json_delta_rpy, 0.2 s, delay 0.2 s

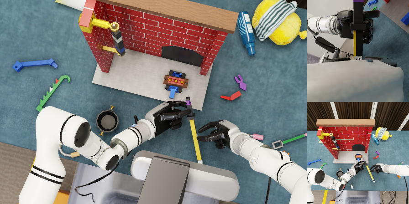R 343 -126 122, -22 94 -25, 57 -9 -82, 29, tips -13 75 129, -11 126 134, -17 90 80, -35 89 75, -54 94 72. L 406 -84 161, 47 -79 39, 56 -7 -82, 18, tips 20 75 128, 23 117 134, 24 86 78, 40 87 71, 58 93 65. Camera 195 -17 1360, 17 4 -98, 21 -98 0

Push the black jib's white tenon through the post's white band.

{"right": {"position": {"x": 1.3, "y": -7.3, "z": 1.8}, "grip": 0.35}, "left": {"position": {"x": 8.1, "y": 52.5, "z": 13.6}, "rotation": {"roll": -1.4, "pitch": 4.0, "yaw": 13.1}, "grip": 0.00}}
